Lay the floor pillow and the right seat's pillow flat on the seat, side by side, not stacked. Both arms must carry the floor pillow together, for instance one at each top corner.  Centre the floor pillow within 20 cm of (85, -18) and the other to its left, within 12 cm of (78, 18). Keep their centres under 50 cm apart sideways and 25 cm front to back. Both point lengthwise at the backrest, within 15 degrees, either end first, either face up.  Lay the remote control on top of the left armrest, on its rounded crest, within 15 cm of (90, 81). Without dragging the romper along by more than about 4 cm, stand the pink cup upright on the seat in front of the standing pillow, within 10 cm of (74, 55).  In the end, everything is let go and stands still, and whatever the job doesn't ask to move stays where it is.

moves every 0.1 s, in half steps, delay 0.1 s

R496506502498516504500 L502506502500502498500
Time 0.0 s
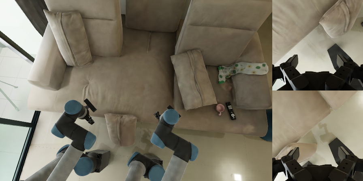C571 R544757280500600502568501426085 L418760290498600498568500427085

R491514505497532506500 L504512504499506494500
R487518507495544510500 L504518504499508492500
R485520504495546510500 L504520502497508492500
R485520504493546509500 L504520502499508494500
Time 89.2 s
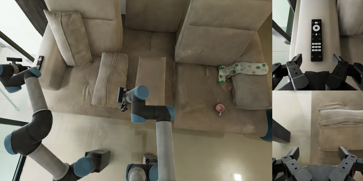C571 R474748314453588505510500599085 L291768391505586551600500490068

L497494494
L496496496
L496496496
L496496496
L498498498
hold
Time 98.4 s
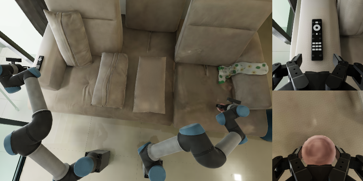C571 R684811318510595529594500467068 L290767390505586551600500490068

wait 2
R493496511
R469484545500496500490
R431466595500494500490
R388446645498488500490
R343430680498486502490
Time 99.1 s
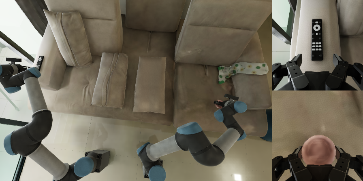C571 R677808328509595529595500470068 L290767390505586551600500490068

R297416703498484502490
R356442635498490500490
R326434636498488500490
R274418648498484500490
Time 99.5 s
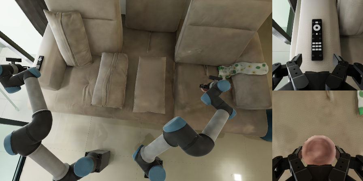C571 R647795358506596528597500478068 L290767390505586551600500490068

R297428631500486500490
R274424616500486498490
R229412607500484498490
R258420594500486500490
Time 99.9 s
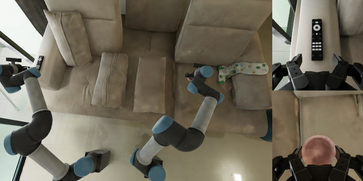C571 R609782381504596528599500487068 L290767390505586551600500490068

R249418567500486500490
R215410549500486500490
R246422540500486498490
R257426514502488500490
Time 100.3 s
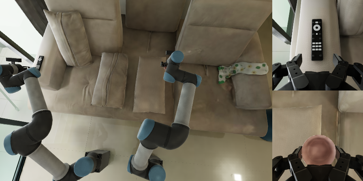C571 R558766394501596528600500496068 L290767390505586551600500490068

R243420492502486500490
R273428493502488500490
R299436476502490498490
R305438462502490500490
